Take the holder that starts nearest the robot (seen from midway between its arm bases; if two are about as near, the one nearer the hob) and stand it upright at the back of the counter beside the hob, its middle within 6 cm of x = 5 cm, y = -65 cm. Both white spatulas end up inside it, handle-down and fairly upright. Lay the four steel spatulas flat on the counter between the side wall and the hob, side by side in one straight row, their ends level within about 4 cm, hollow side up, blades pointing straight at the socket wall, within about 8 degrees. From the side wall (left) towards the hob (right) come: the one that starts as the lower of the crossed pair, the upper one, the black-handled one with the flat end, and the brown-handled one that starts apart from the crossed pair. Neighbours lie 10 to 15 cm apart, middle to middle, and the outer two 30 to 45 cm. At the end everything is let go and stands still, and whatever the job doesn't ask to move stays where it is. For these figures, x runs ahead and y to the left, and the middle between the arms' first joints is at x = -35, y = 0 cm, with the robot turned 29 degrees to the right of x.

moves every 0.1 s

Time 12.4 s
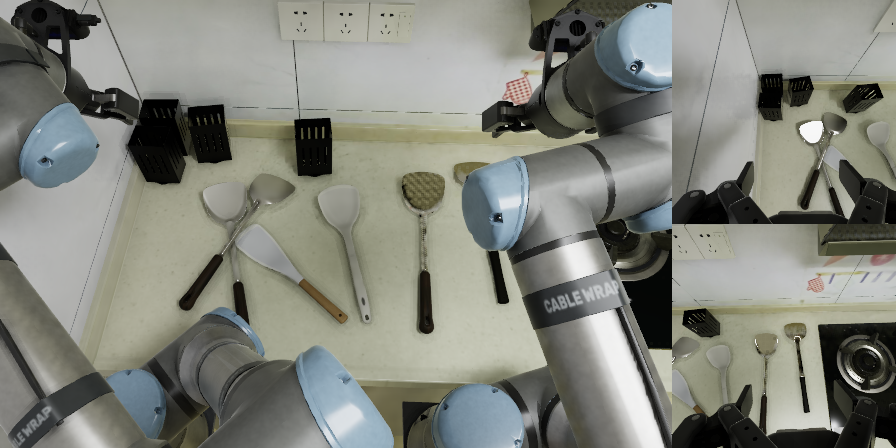C558 R568647385501588547600500497088 L413650394502588547600499497088

R501506501499500500460
R502512502499500500460
R505529505497499500460
R508544508495499500490
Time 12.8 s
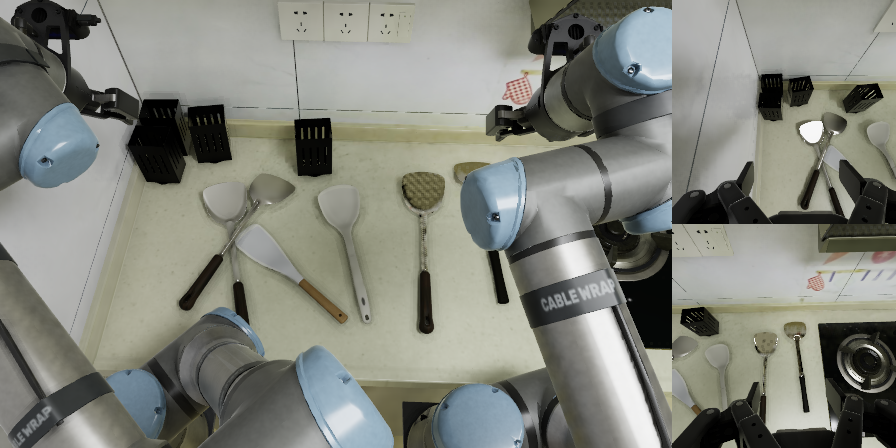C558 R568650385501589546600500497067 L413650394502588547600499497088

R512567511492498500474
R515585514490498500488
R518600516488498500500
R520610517487498500500
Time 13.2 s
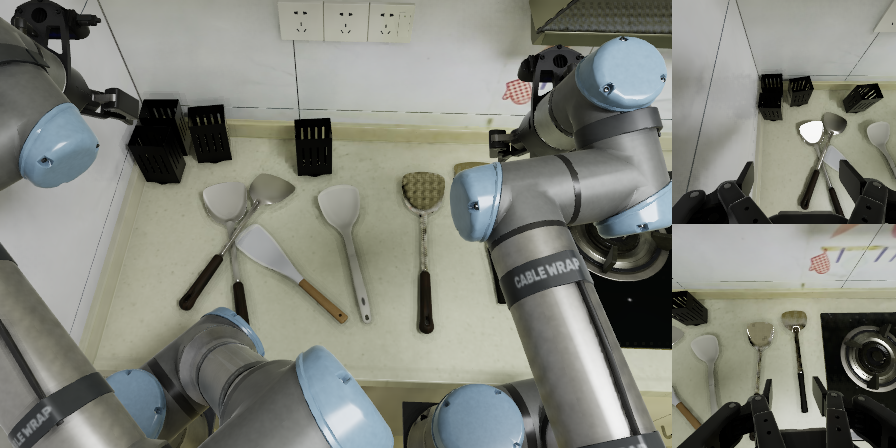C558 R572669389501592540600500499047 L413650394502588547600499497088

R521615518487497500500
R522618518487497500500
R522618518487497500500
R522617517487497500500
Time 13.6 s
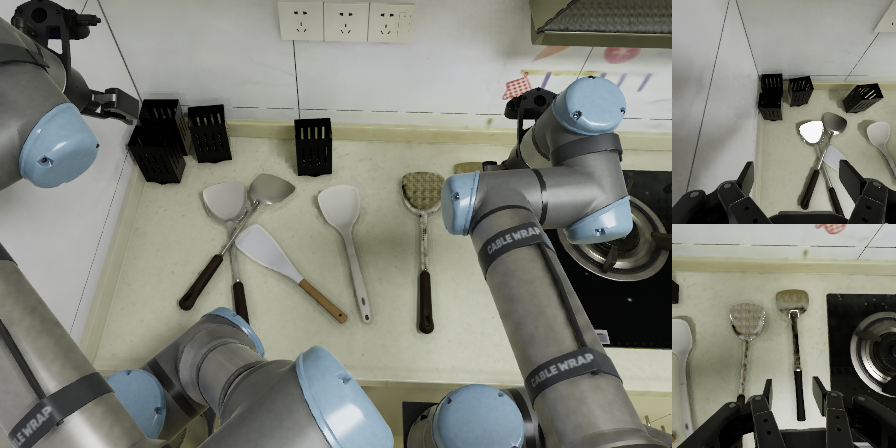C558 R577696394500596529600500501047 L413650394502588547600499497088

R520606515488498500500
R518595513489498500500
R513574509491498500500
R510556507493499500500
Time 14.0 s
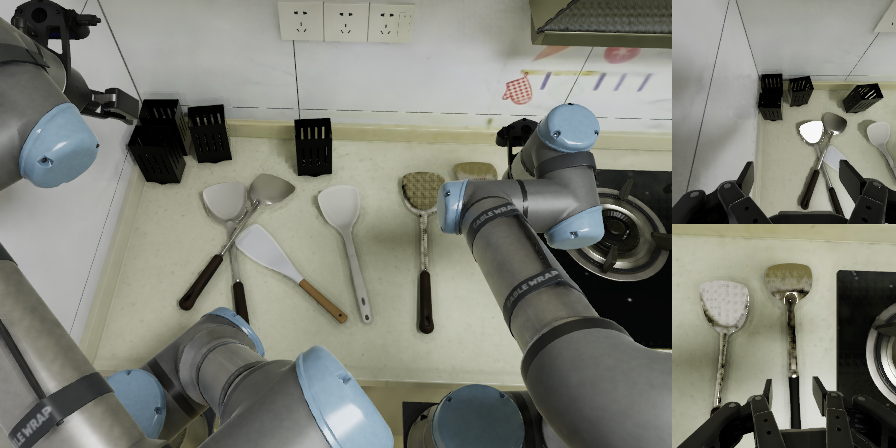C558 R581719397500598520600500503047 L413650394502588547600499497088

R506536504496499500500
R504521502
R502512501
R501506501
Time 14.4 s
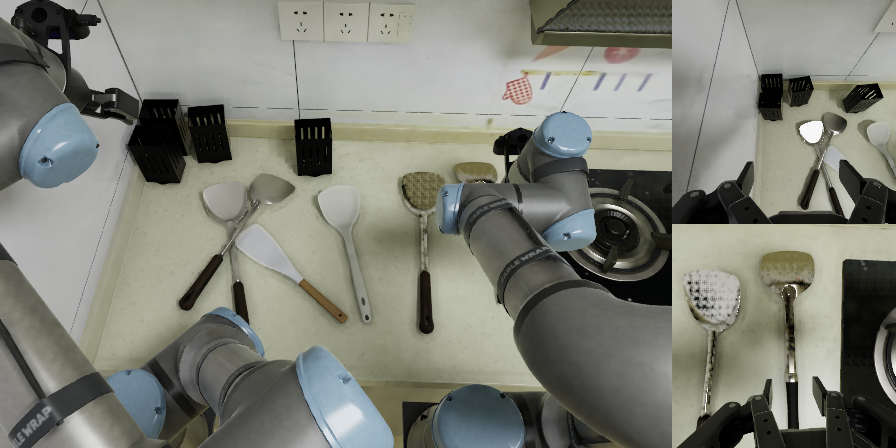C558 R582726398500598518600500504047 L413650394502588547600499497088

R500503500
hold
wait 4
R500503503
R500507506
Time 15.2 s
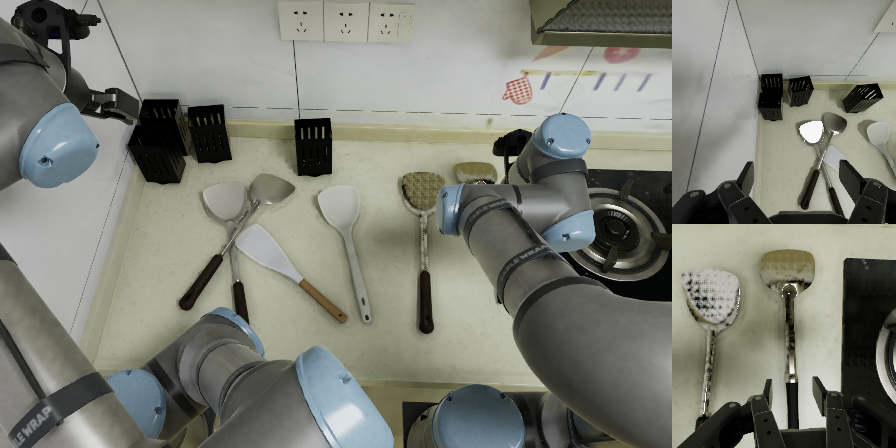C558 R582727398500598518600500504047 L413650394502588547600499497088

R501518515
R501527523
R502538532
R502547539
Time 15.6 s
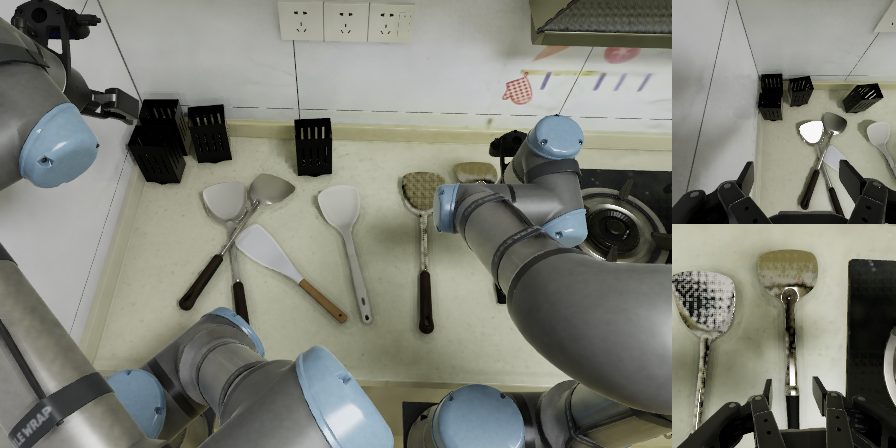C558 R582733402500598517600500504047 L413650394502588547600499497088

R502548536
R502547531
R501538522
R501531514
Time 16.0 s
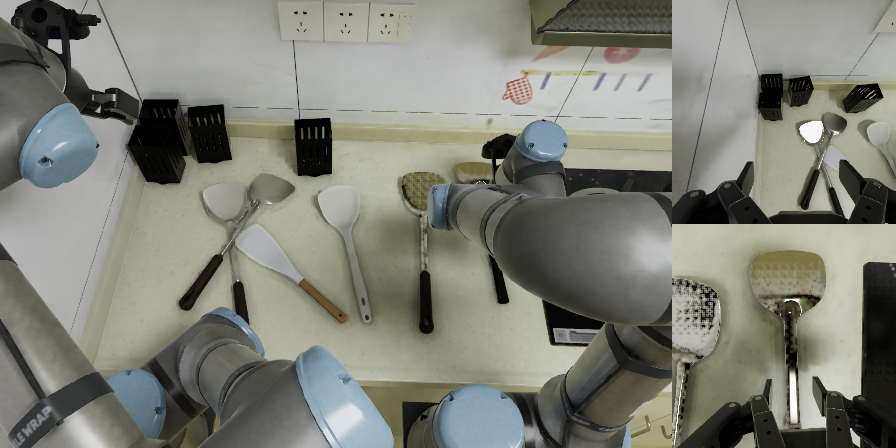C558 R583744410500598517600500504047 L413650394502588547600499497088

R500521508
R500514505
R500509502500501500460
R500505501500501500460
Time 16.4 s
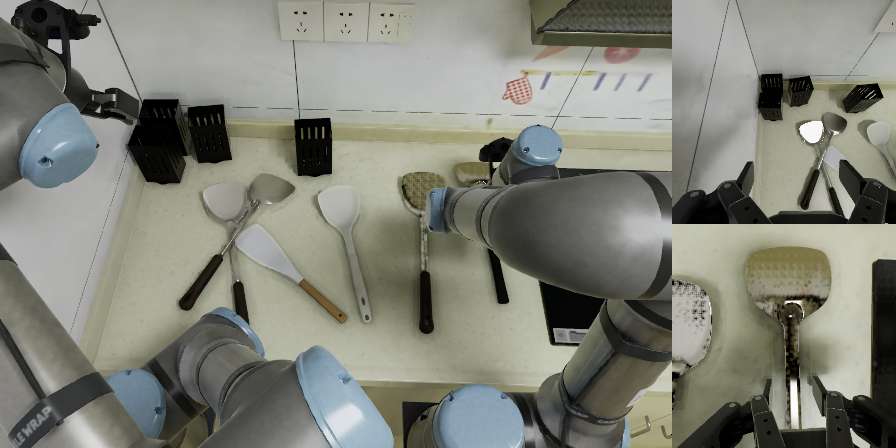C558 R583748411500598518600500504047 L413650394502588547600499497088

R500503500500501500460
hold
R500501500500500500466
R500500500500500500480
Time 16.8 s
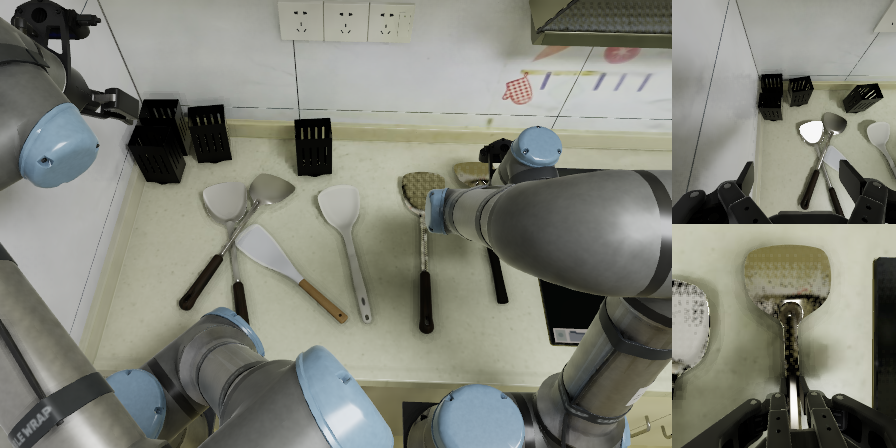C558 R583748411500598518600500503017 L413650394502588547600499497088

R500500500500500500483
R500500500500500500483
R500500500499500500483
hold
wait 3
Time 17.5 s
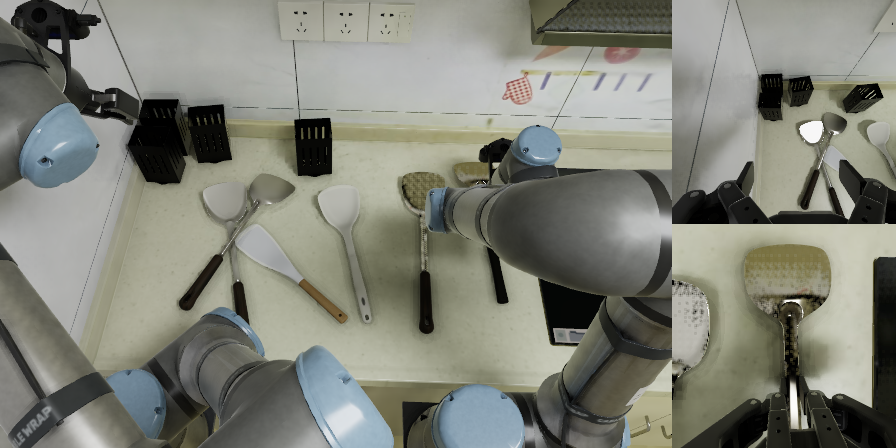C558 R583748411500599517600500503017 L413650394502588547600499497088

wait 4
R500493500 L507501500499501499500
R500487500 L514502500498501497500
R498469500501500501490 L535506501496504493500
R496452501502501502490 L554509501494505490500
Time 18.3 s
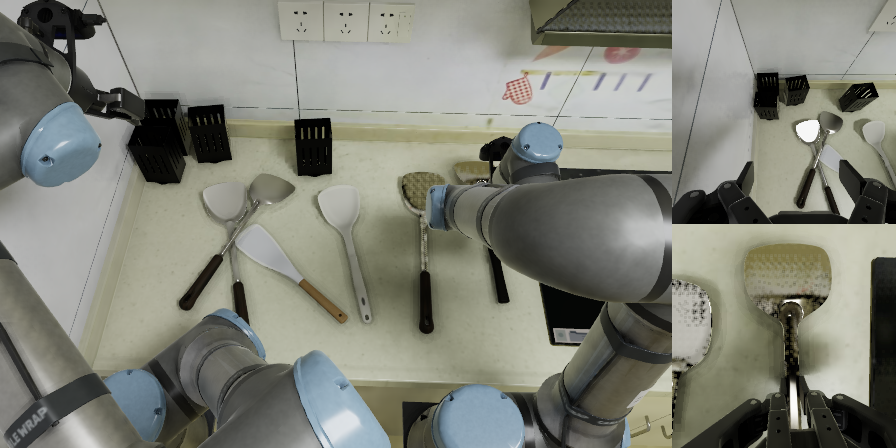C558 R583746411499599516600500503017 L416650394505589546600497496088

R482442498504504510490 L577512502491508486500
R469437494507508517490 L596514502489510482500
R450437490510512528490 L608514501488511480500
R436438487512516536490 L615514500487512478500
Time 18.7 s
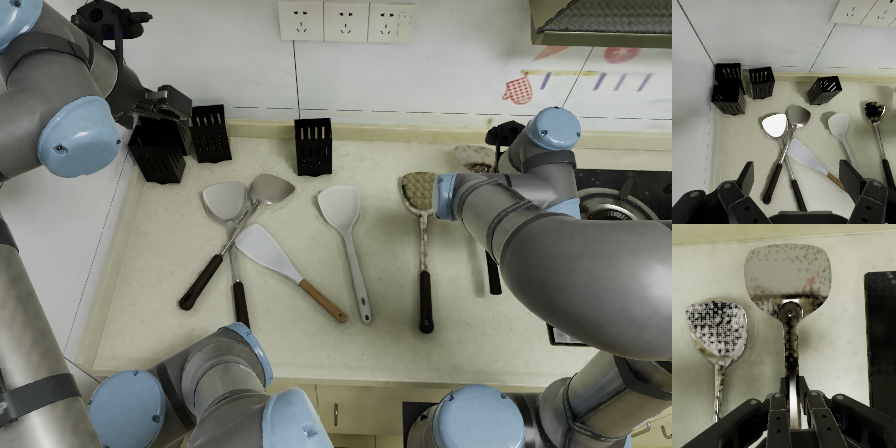C558 R578734410491598520600509499017 L434653394518590539598485490088

R427438484514518542490 L615517499486513476460
R422436484515519545490 L613519498484515474460
R421433483515520547490 L607524497482516471460
R422431483516520548490 L601527497481518469490
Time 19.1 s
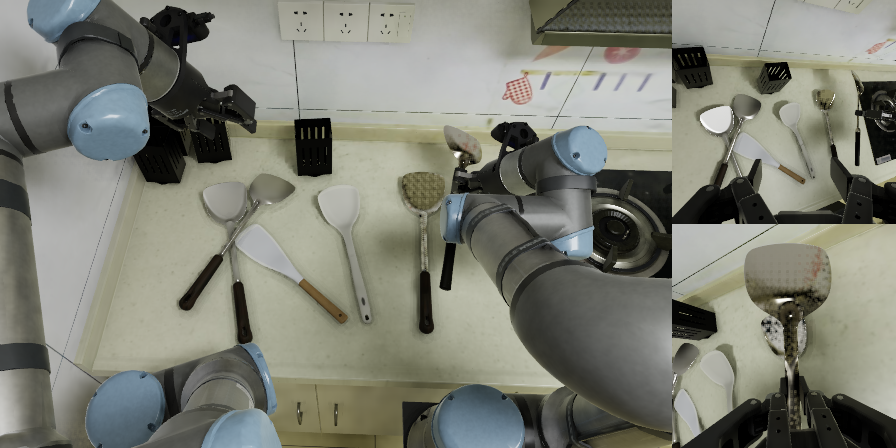C558 R558718407460584537587548486017 L464658394543587522590460481066

R425428482516520548490 L591531497479519466472
R427425481516520549490 L582534496478520463486
R431424480516519548490 L572535497476522461500
R435423479515519548490 L565535497476522459500
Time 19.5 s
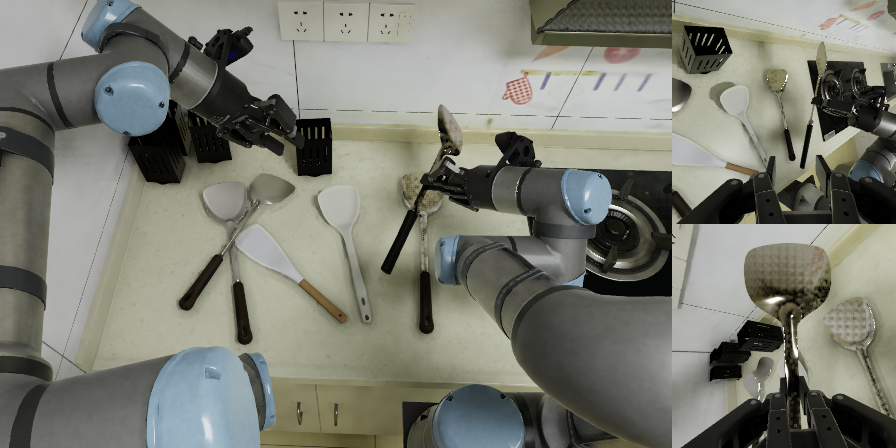C558 R540701404440557556558579481017 L484667393569572497570433477045

R444430480514517543490 L558532498475522458500
R452436481512515539490 L553530500475522458500
R464449484510512531490 L547527502475522458500
R474460487508509524490 L542526503475522458500
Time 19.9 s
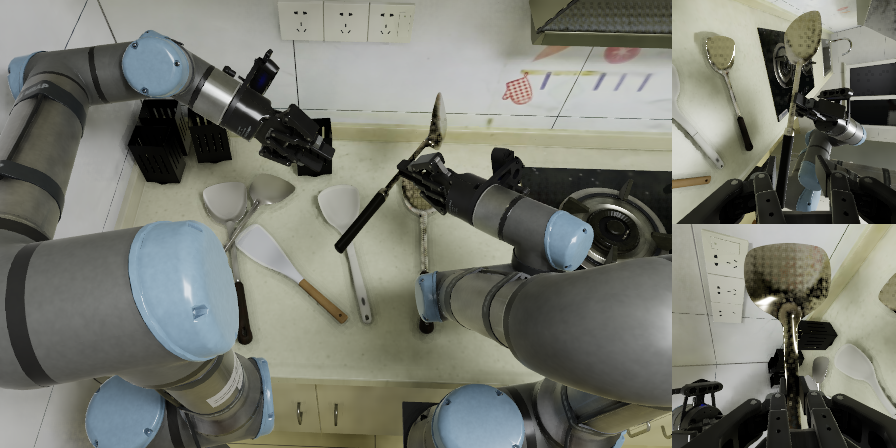C558 R528686400434530569528595485017 L498674393586542469538409483045

R484474490505505516490 L536524506475522458500
R491484494503503510490 L532523508475521458500
R496491496502501505490 L525520509477519462500
R498495498 L520517510479517466500
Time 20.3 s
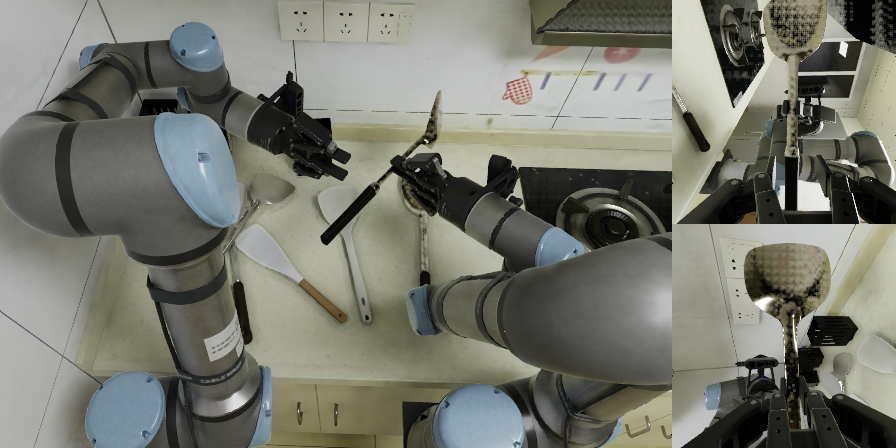C558 R525681398434521572517598487017 L506680394586504448504400499045

R499497499 L514513509484513474500
R500498499 L509510508488510480500
L506507505492506487500
L503504503496504493500
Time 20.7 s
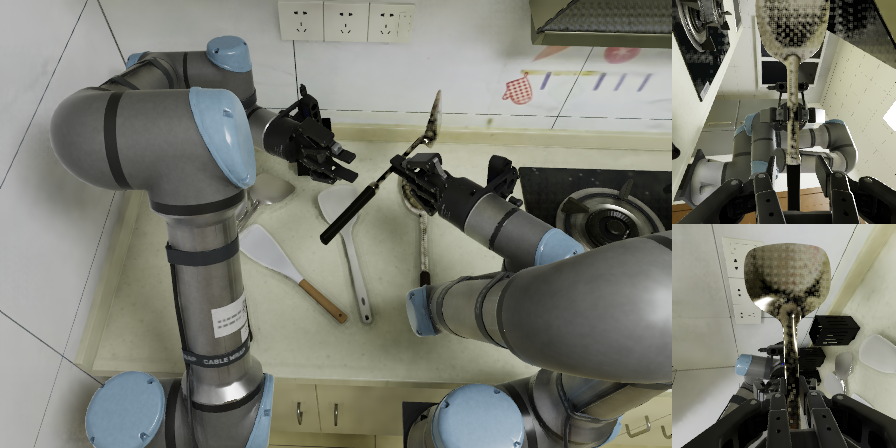C558 R525681398434520572517598488017 L508683396579482442486402511045

L502502502498502496500
hold
hold
hold
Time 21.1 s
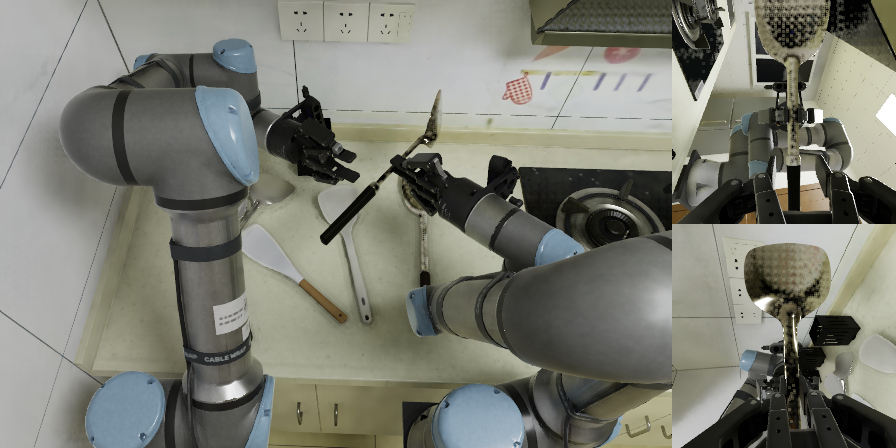C558 R525681398434520572517598488017 L509683396578479441483402512045

hold
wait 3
L503499497
L506498494
L516495487
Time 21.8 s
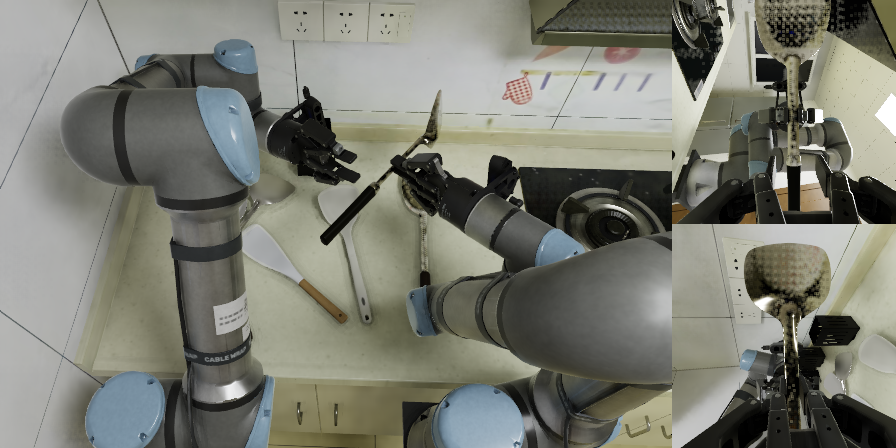C558 R525681398434521572517598488017 L509683396578479441483402513045

L525492481
L532490476
L536489472
L532490475
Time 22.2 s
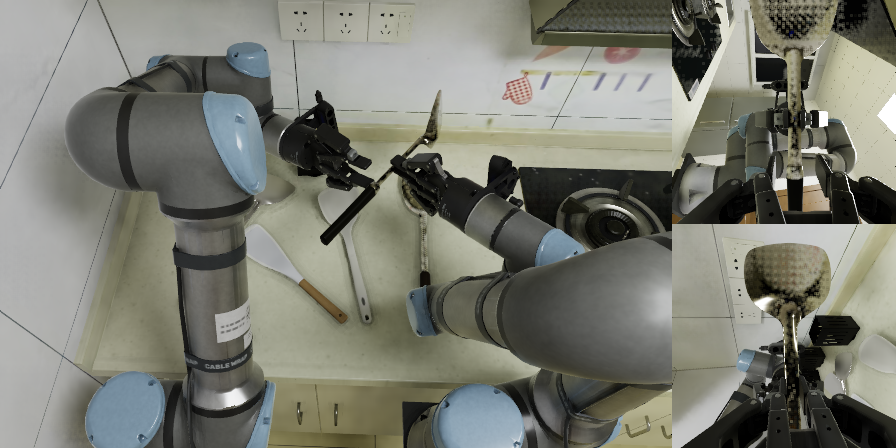C558 R525681398434521572517598488017 L516681390578479441483402512045

L527492479
L518494486500500500460
L511496491500500500460
L506497495500500500460
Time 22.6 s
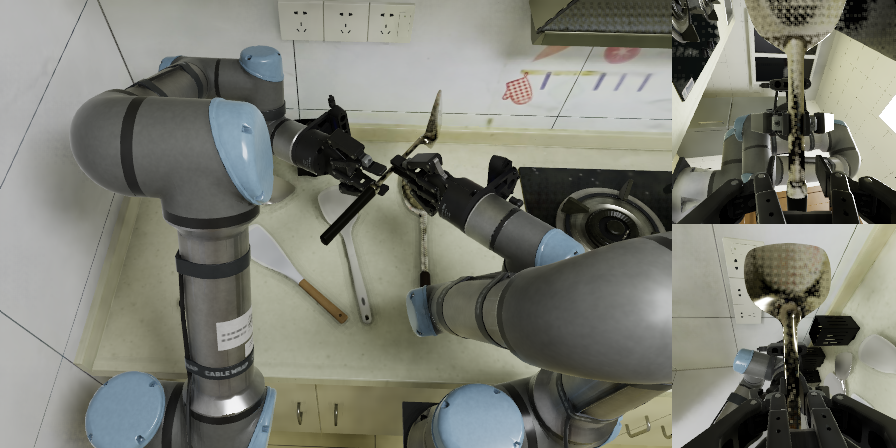C558 R525681398434521572517598488017 L521680387578479441483402512038

L503498497
L501499499500500500469
L501499499500500500482
L501499499500500500482
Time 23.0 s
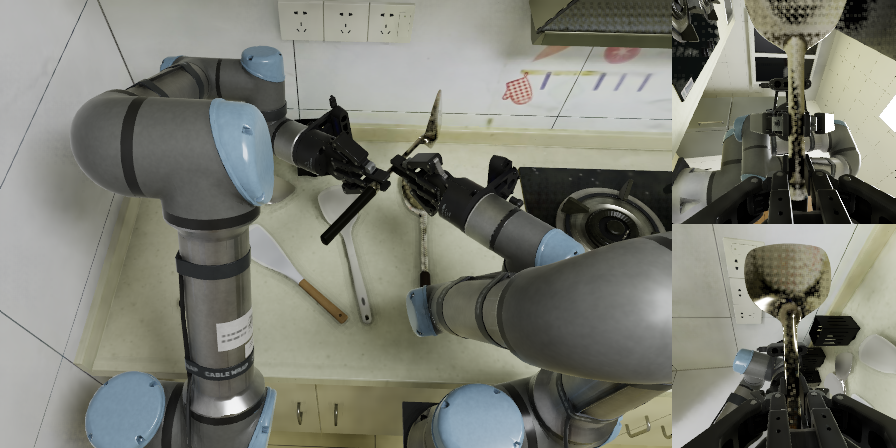C558 R525681398434520572517598488017 L521680386578479441483402512018

L501499499500500500482
hold
hold
hold
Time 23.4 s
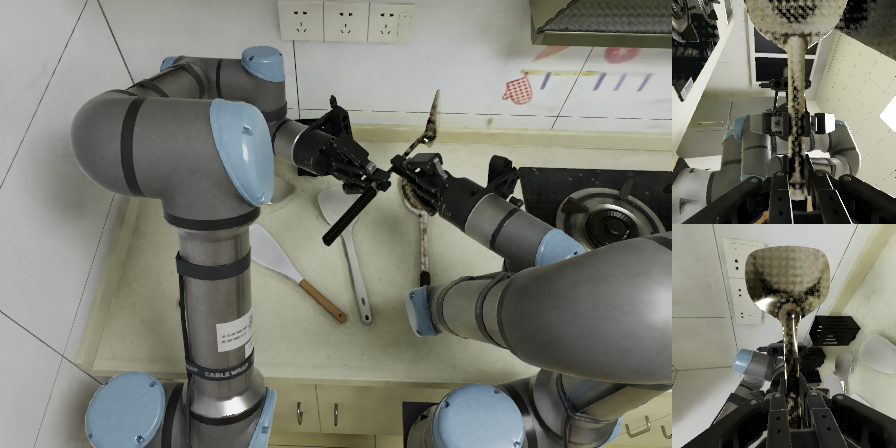C558 R525681398434520572517598488017 L521679386578479441484402512018

hold
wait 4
R500500499500500500528
R500500499500500500528
R503499497500500500528
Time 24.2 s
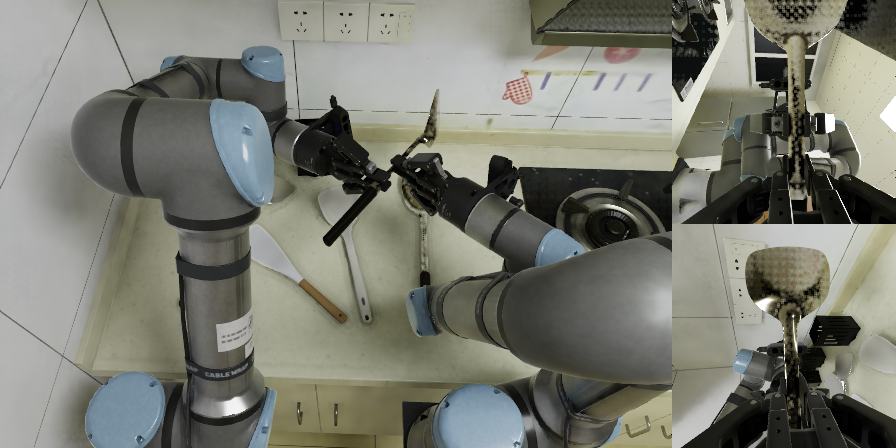C558 R525680398434520572517598488021 L522679386578479441484402512018

R505499494500500500528
R518495480500499499520 L489503509
R530492467500499499505 L478506517
R522495476506491493500 L464514523502499505490
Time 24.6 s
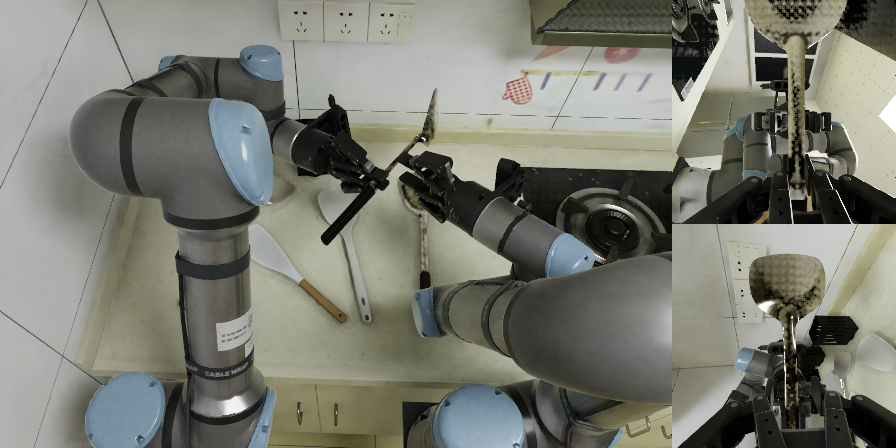C558 R529679394433520572517598488045 L520679387578479441484402512018

R510498490511484488500 L454522527504497510490
R492505510517476482540 L455531515508495521490
R478510528521470477540 L459537502512493531490
R470515538524467475540 L460542493516491539490
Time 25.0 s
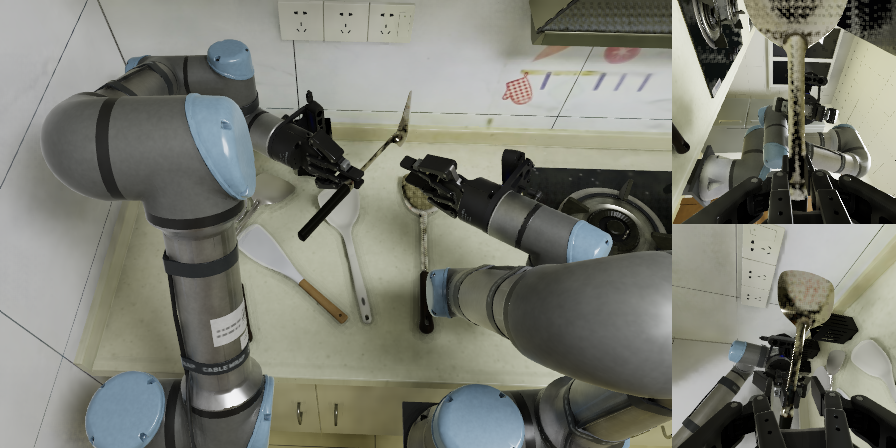C558 R528680395425522562531595504051 L510686391581494442498400506018

R465519544525465473540 L459544488518489544490
R464521547526464473529 L452544488519488547490
R464523548526463473515 L445543489520487548490
R465524549526463473500 L435540492520487549490
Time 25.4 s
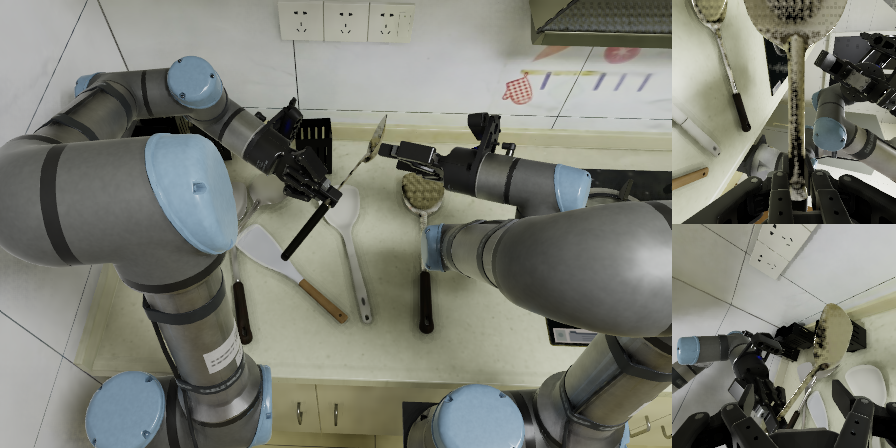C558 R520685406415530544546582535086 L499696387580534451535406492018

R467525549526462473500 L427537494520487549490
R469527550526462472500 L417531497520487549490
R471527550526462472500 L409525499521487549490
R473528550526462472500 L400517500521487549490
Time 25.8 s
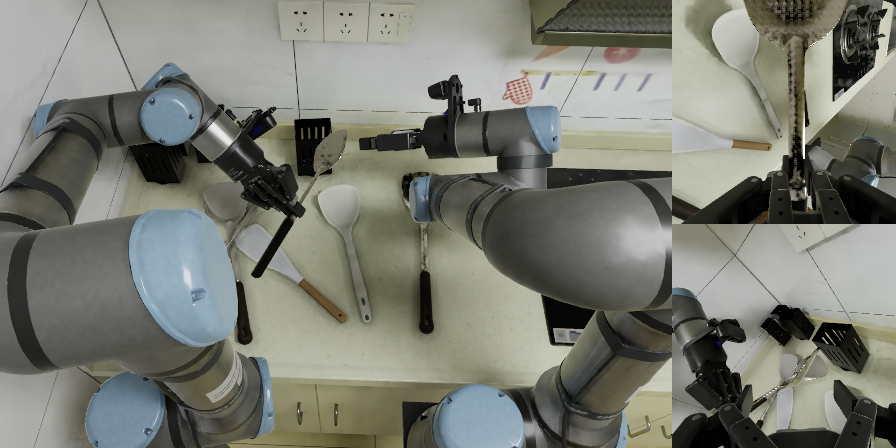C558 R512691419413543525548559565087 L480704385563570467569430483018

R475529551526462472500 L394509501521487549490
R478530552526462472500 L389500501520488549490
R479530554526462472500 L386492501520488548490
R482530555525463472500 L394485500518489543490
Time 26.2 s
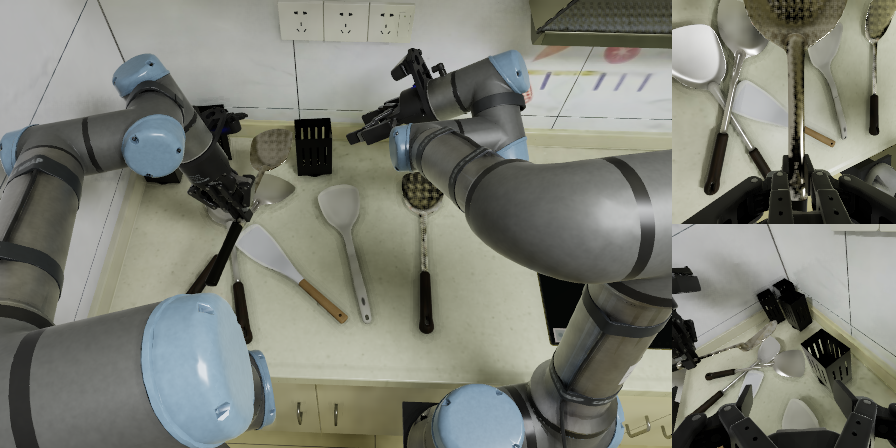C558 R507698432420559510535532588087 L455705385531594485592466481018

R483529556525463473500 L403481499516490538490
R486526551522467475500 L423481499512492529490
R489523547520470478500 L441484499509494522490
R492518536515477483500 L462489500506496514490
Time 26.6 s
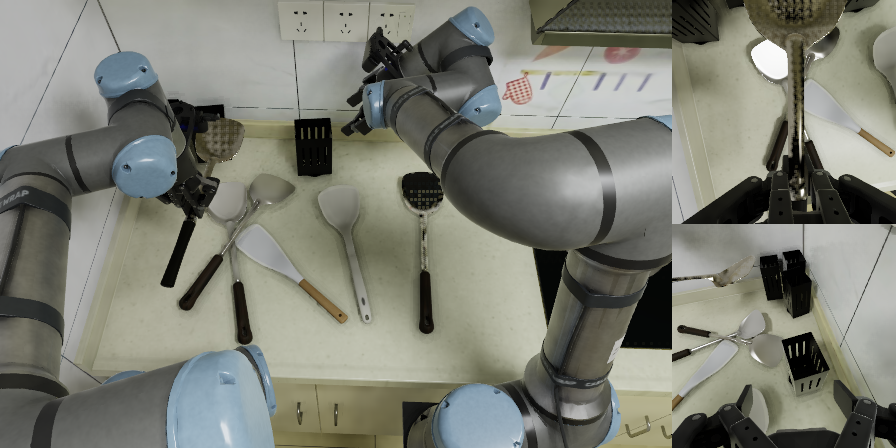C558 R503704444433574502512508599087 L435701385506600498599494486018

R494514528511483487500 L477493500504497509490
R496509518507489492500 L488496500502498505490
R498506510504493495500 L493498500
R499504505502496497500 L496499501
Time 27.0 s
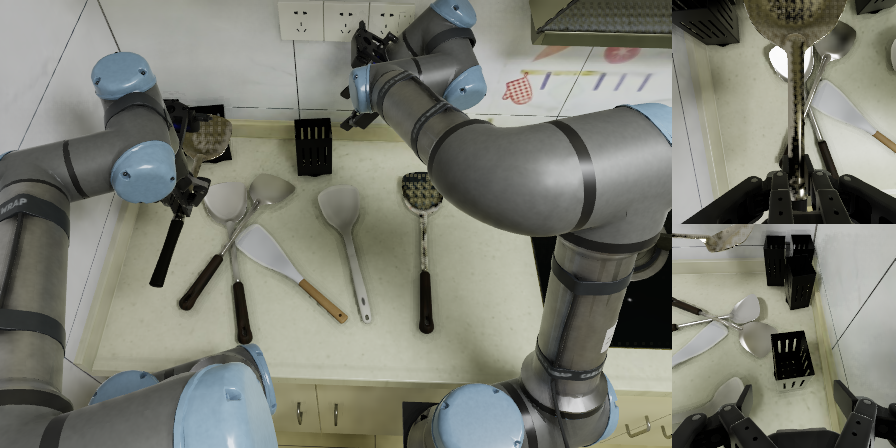C558 R502706450439579501502500600087 L431700385500600500599500487018

R500502502 L498500501
hold
hold
hold
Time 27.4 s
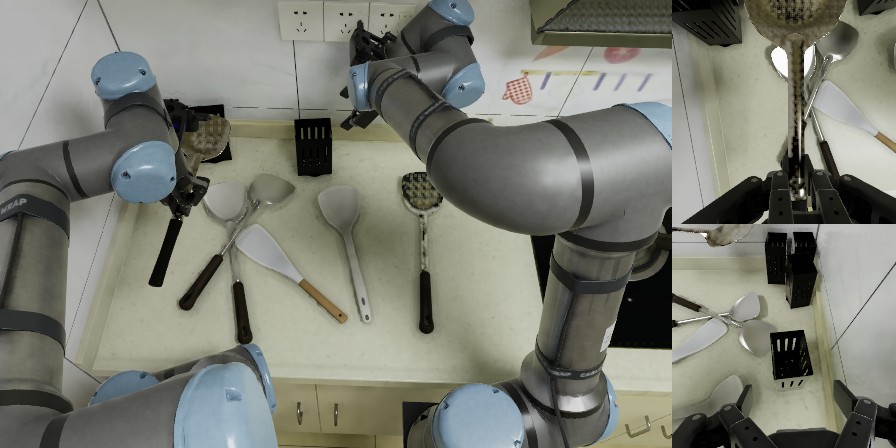C558 R502707450440580500500500600087 L431700385500600500599501488018

hold
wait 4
R496506500
R491511501
R480526501
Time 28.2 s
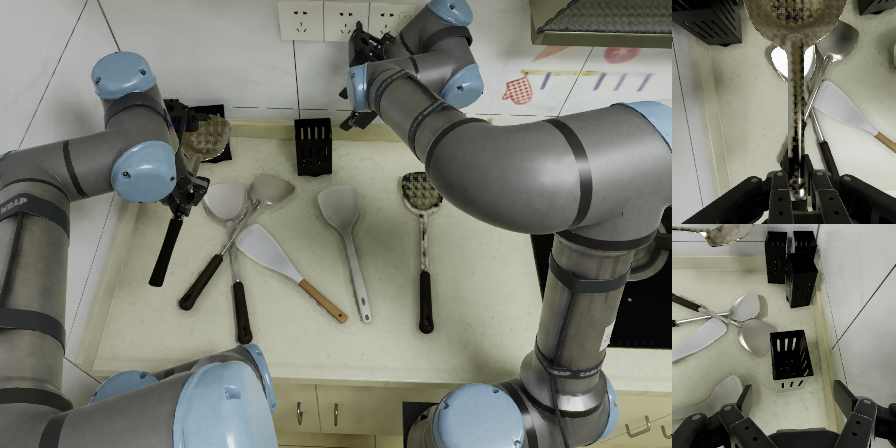C558 R501708450440580500500500600087 L431700385500600500599500488018

R470540502
R467545502
R466546502
R472539501
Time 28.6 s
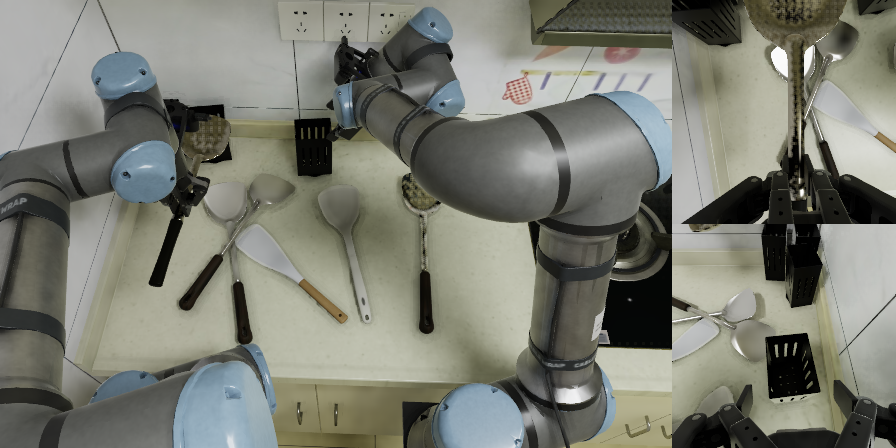C558 R495716451440580500500500600087 L431700385500600500599500488018

R477532501
R484522501
R489515501
R494510500500500500460
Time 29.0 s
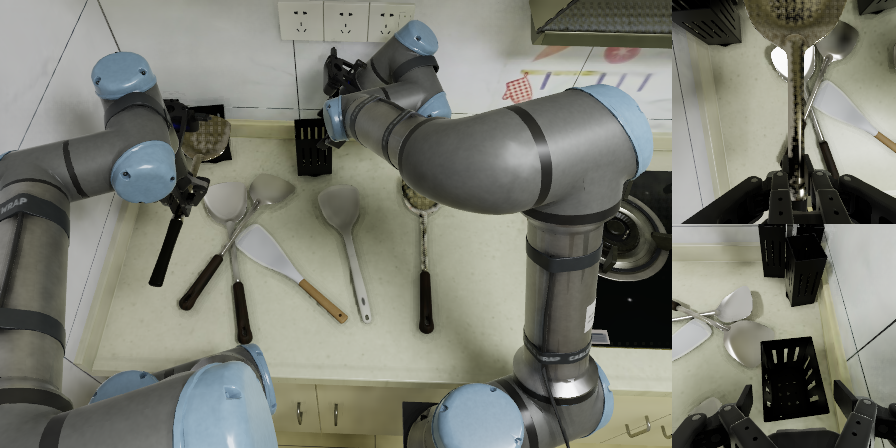C558 R489723451440580500500500600087 L431700385500600500599500488018

R497506500500500500460
R498504500500500500460
R499502499
R500501499500500500460
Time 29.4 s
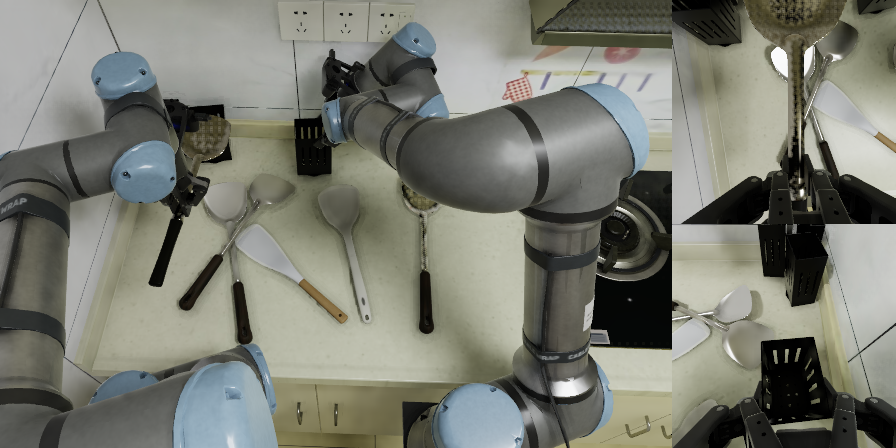C558 R489724451440580500500500600063 L431700385500600500599500488018

R500501499500500500460
R500501499500500500460
R500501499500500500460
hold
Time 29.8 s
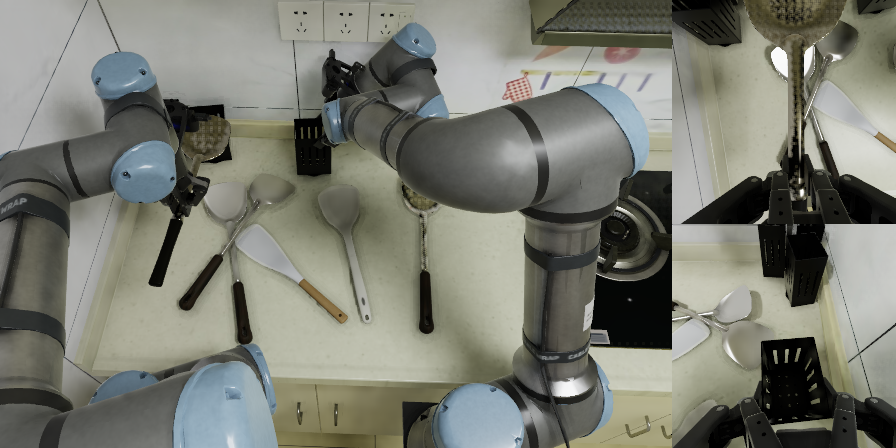C558 R489724451440580500500499600063 L431700385500600500599500488018

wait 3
R501496499
R502492498
R503479496
R505466495
R506454494
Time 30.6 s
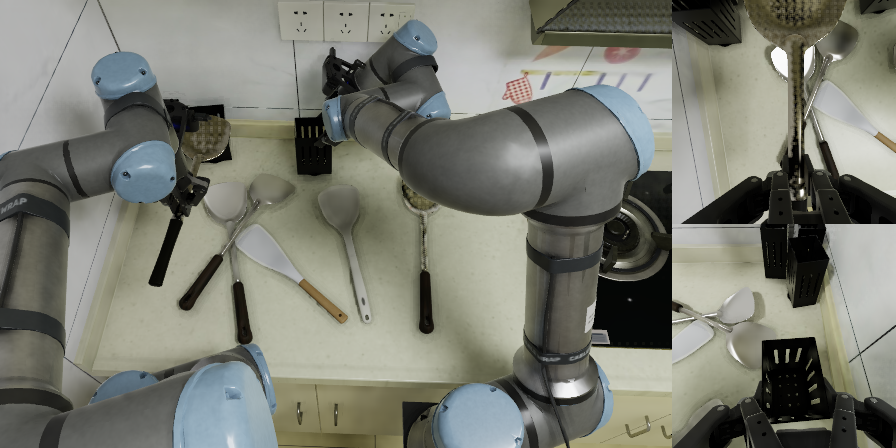C558 R489722450440580500500500600062 L431700385500600500599500488018

R507447494
R506453495
R505460496
R504472497
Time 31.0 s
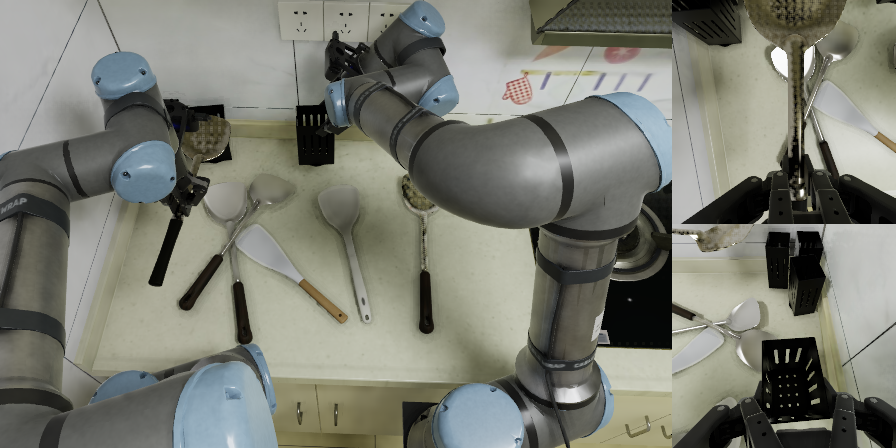C558 R491711449440580500500500600062 L431700385500600500599500488018

R502481499
R501488500
R501492500
R500494501
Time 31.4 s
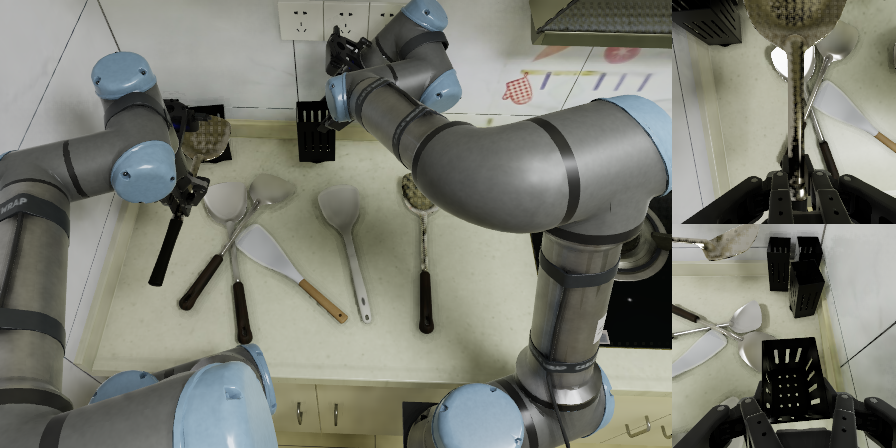C558 R491708448440580500500500600062 L431700385500600500599500488018

R500495501
R500496501
R500497501
hold
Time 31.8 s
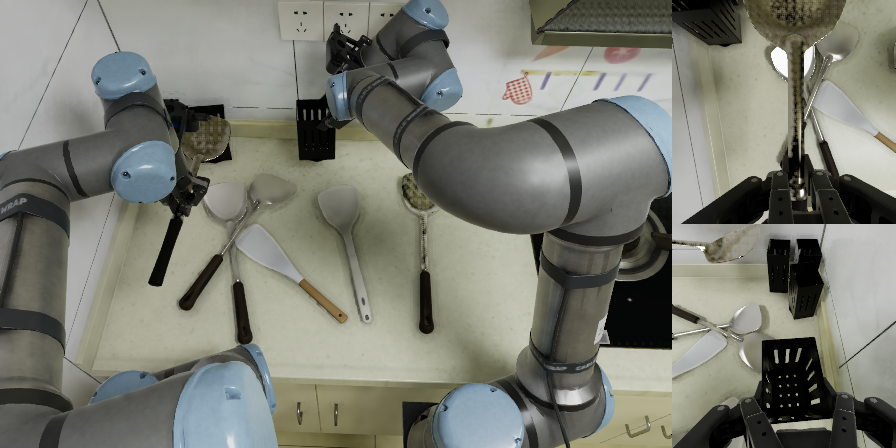C558 R491707449440580500500500600062 L431700385500600500599500488018

hold
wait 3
R504501500499503500490
R508501500499505500490
R521501501499512500490
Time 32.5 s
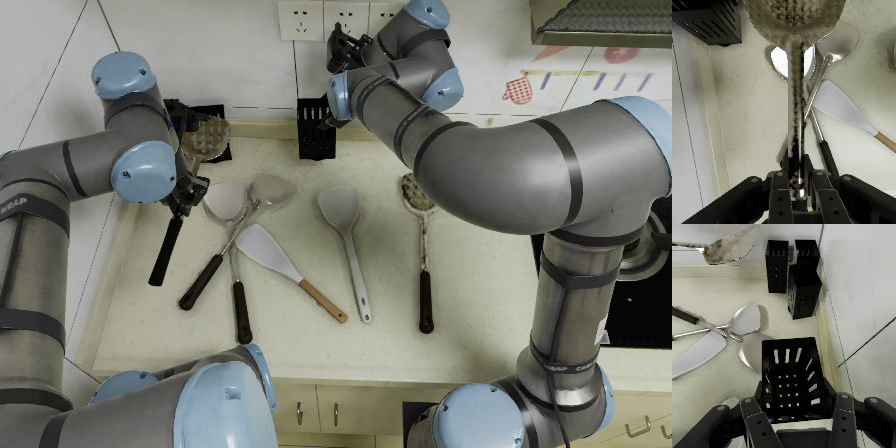C558 R492707449440580501502500600062 L431700385500600500599500488018

R532501502500519500490
R549501503500528500490
R562500504500536500490
R574500505500543500490
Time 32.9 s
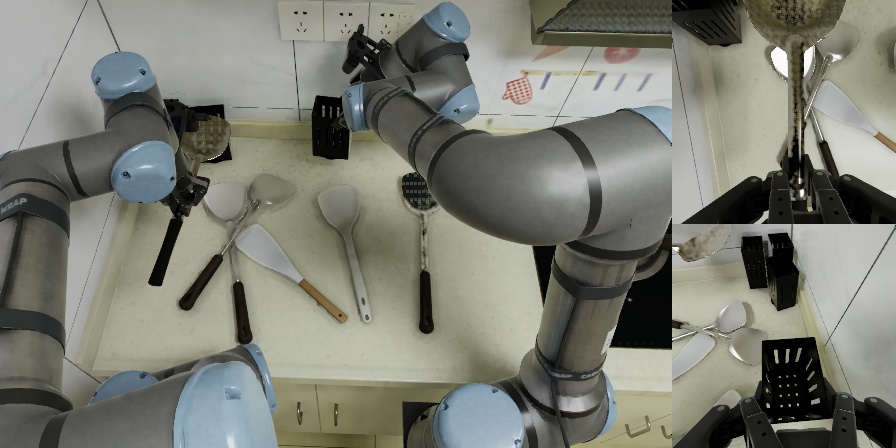C558 R500707449441580511518500598062 L431700385500600500599500488018

R582499505500547500490
R586499505500550500490
R589499505500551500490
R591499505500552500490
